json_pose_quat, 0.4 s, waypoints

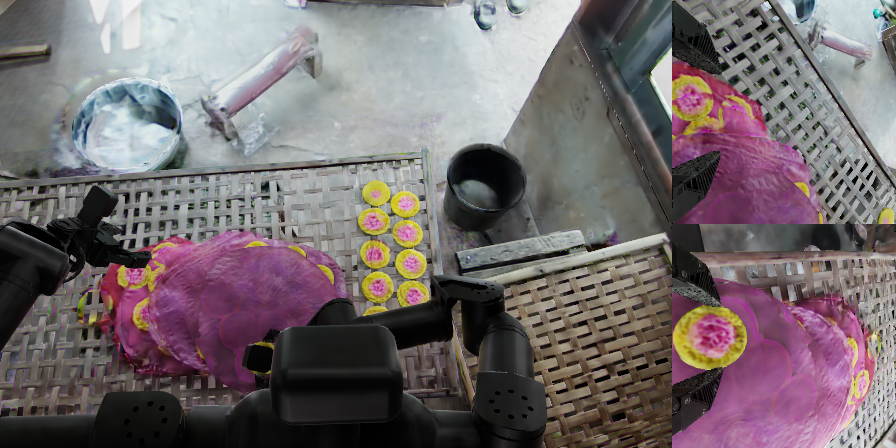R 168 177 58, 18 58 -80, 98 -18 8, 72. L 410 461 160, 34 -24 -91, -57 -82 0, 87. Camera 31 -18 1283, 36 2 -93, 1 -100 -2
{"right": {"position": [0.168, 0.177, 0.058], "rotation": [0.170, -0.720, -0.617, -0.267], "gripper": 0.072}, "left": {"position": [0.410, 0.461, 0.160], "rotation": [0.066, 0.932, -0.293, 0.205], "gripper": 0.087}}

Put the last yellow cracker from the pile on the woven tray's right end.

{"right": {"position": [0.166, 0.031, 0.065], "rotation": [0.159, -0.772, -0.561, -0.253], "gripper": 0.068}, "left": {"gripper": 0.088}}
